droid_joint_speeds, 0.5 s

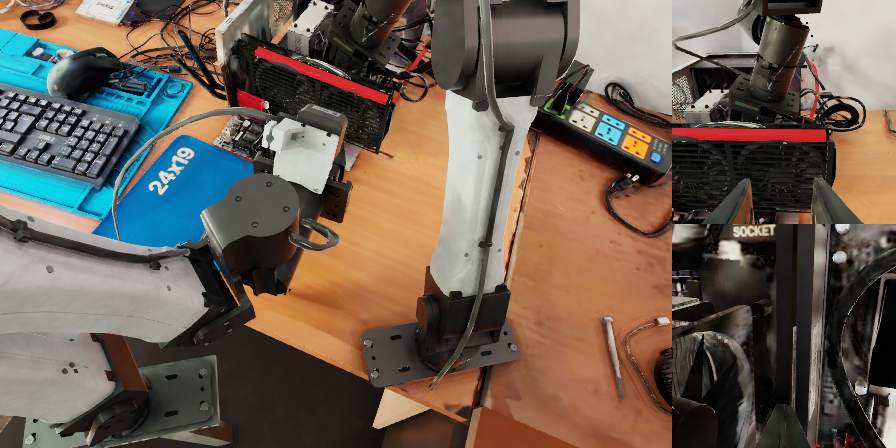R joints -1 122 96 -49 -14 36, 471 -161 70, 26 23 -94, -53 -78 -34, 0. L joints -67 79 15 64 -37 0, 225 -77 190, 87 -50 -1, -50 -87 -1, 29. Camera -93 1 564, 47 -15 -87, -19 -98 7

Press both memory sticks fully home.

[0.00, 0.04, -0.03, -0.02, 0.02, 0.00, 1.00, 0.00, 0.00, 0.00, 0.00, 0.00, 0.00, 0.69]
